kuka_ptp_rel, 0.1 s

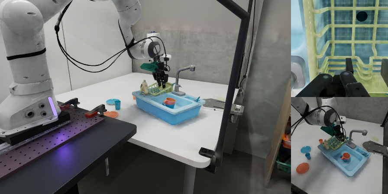R joints -19 50 6 -95 -17 157 23, 711 -172 130, 22 -9 -97, 39 92 0, 40. Camera -314 -653 454, 81 48 -34, 51 -86 0

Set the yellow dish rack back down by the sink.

PTP_REL {A1 0.01, A2 -0.04, A3 -0.01, A4 -0.08, A5 -0.01, A6 0.04, A7 0.03}
